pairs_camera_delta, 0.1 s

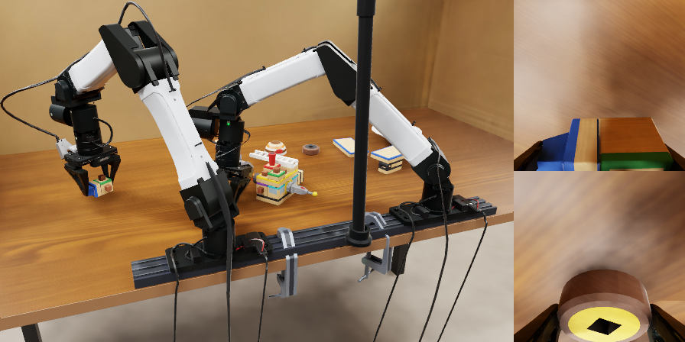R -79 73 1064, -10 98 18, 91 17 -39, 51. L -381 36 1084, 2 91 41, 64 -33 70, 63. Camera 517, -1 -92 -40

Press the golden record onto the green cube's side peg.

R: position x=+0 y=-4 z=-1 rotation rx=-0.3 ry=-0.1 rz=+0.2 grip=-40 | L: position x=+0 y=+0 z=+0 grip=-40
